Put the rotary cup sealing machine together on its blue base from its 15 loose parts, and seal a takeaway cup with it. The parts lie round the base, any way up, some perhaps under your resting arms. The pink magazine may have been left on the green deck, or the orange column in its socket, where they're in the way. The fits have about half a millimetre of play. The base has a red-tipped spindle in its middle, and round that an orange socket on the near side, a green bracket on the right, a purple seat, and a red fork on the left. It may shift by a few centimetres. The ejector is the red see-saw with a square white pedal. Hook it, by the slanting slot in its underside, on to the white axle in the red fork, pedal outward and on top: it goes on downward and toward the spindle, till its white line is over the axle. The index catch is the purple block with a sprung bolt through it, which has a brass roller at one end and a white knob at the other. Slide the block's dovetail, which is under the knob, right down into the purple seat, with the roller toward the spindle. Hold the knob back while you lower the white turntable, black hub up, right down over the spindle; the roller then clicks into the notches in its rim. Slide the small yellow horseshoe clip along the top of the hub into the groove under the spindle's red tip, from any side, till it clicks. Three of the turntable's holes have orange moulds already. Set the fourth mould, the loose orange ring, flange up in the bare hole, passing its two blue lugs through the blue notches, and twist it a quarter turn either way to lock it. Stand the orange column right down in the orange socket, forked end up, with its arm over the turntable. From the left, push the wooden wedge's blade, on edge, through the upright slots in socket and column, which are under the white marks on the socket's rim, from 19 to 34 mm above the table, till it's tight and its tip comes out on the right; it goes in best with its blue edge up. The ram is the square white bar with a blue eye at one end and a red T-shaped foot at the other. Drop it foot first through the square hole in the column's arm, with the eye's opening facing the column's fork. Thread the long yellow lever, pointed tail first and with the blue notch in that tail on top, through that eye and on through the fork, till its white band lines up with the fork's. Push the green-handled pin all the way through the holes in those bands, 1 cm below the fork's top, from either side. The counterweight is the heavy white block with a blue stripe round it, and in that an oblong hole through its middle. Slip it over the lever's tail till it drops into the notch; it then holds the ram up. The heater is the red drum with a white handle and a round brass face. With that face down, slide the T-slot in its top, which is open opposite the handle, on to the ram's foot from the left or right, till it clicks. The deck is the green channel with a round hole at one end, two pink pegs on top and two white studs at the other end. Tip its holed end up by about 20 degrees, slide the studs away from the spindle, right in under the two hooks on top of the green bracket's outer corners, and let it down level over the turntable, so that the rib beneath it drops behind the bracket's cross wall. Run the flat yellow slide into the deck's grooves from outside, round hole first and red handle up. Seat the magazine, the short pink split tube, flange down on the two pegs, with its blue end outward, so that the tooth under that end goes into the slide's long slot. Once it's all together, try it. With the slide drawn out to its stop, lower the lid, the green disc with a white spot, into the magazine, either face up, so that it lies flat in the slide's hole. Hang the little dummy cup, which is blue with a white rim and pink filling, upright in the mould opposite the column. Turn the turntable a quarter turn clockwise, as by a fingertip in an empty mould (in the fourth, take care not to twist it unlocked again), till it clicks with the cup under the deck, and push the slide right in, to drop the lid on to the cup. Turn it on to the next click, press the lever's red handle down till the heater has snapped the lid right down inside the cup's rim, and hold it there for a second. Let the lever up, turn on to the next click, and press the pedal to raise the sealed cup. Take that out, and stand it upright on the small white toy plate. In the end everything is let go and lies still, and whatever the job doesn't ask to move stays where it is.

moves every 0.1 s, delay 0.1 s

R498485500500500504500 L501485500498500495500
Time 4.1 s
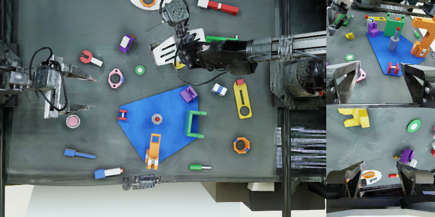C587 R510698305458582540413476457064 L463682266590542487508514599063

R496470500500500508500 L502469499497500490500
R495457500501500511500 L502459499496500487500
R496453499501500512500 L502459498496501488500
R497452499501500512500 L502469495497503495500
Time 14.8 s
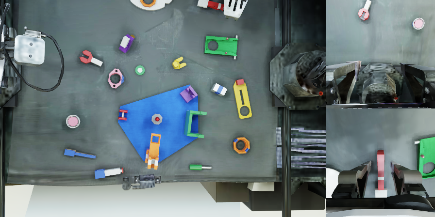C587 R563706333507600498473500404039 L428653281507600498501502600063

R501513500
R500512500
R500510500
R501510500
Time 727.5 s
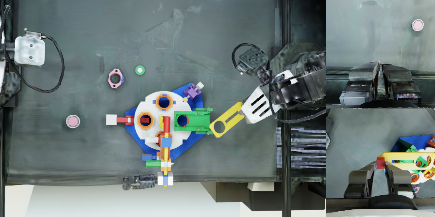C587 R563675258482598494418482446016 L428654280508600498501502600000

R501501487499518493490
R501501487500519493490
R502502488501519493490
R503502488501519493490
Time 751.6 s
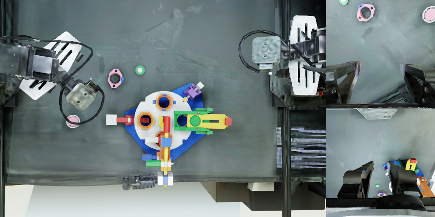C587 R572655279489599501497501400028 L453669281501599512571491569062

L527516494504521502500
L526516494504522502500
L526517493504522502500
L525517493504521503500
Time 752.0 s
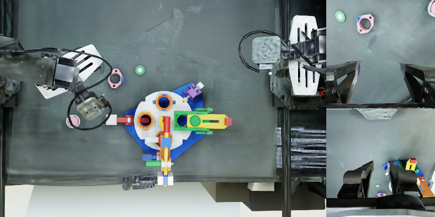C587 R572655279489599501497501400028 L460674280500599516586492551062

L525517492503521503500
L524518492503521503500
L523519492503522502500
L523519492503522503500
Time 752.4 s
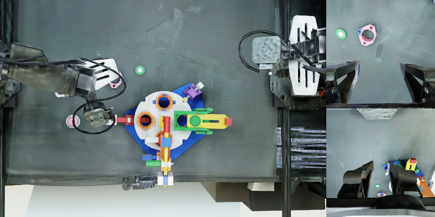C587 R572655279489599501497501400028 L468682278499598521597496524062

L522520491503521503500
L521521491503521503500
L515513492502514501500
L513511493502512501500
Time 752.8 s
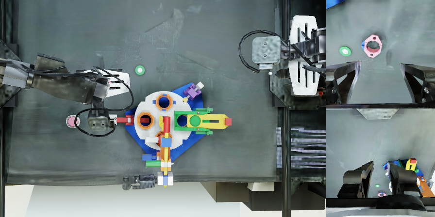C587 R572655279489599501497501400028 L473689276499597524600500503062

L513511494501511501500
L512513494501511501500
L509507494501507500500
L507506495500505499500
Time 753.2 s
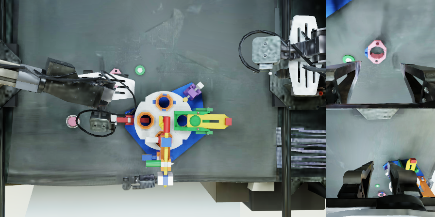C587 R572655279489599501497501400028 L475694276499597526600503491062

L506506496500503499500
L505507497
L503507498
L503508499500502500500
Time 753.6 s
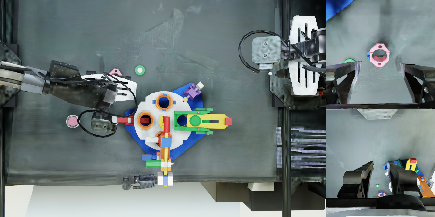C587 R572655279489599501497501400028 L477696275500597526599503489062

L502508499
L502506499
L501504499
L500502500
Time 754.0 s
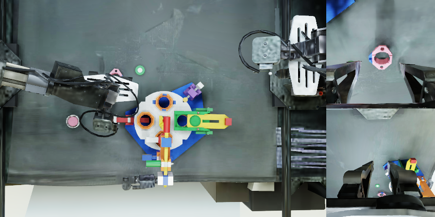C587 R572655279489599501497501400028 L477698275501597526599502488062

L499502499
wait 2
L500508501
L500514503
L500517505
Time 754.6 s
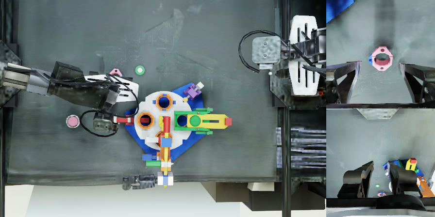C587 R572655279489599501497501400028 L478701275501597526599503487062

L500516505
L500514505
L500509503
L500508503
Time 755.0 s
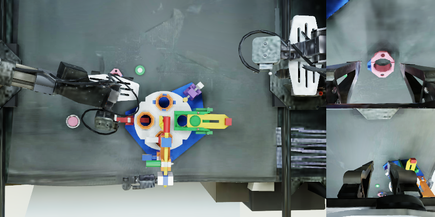C587 R572655279489599501497501400028 L478705276501597526599503486062

L499508503
L500509504
L499509504
L500508504
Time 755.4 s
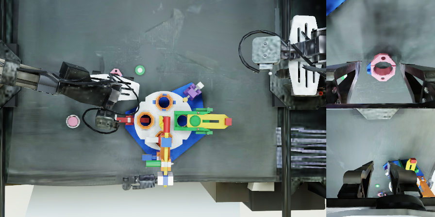C587 R572655279489599501497501400028 L478707277501597526599503486062

L499506503
L499503502
L499501502
L499501502
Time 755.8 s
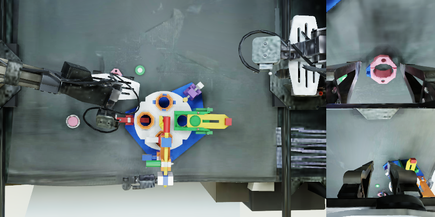C587 R572655279489599501497501400028 L478709277501597526599503486062

L499501502
L499501502
L499501501
L499501502
L499501502
L499501502
L499501502
L499501501
L499501502
L499501502
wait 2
L499501500500500500460
L499500500500500500460
L500500500500500500460
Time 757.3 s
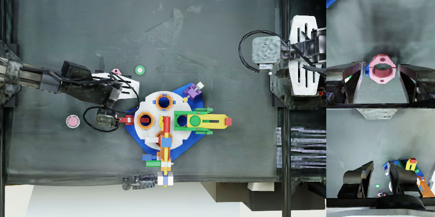C587 R572655279489599501497501400028 L478709278501597526599503487046

L500499499500500500460
L500499500500500500460
L501499499500500500460
L501500499
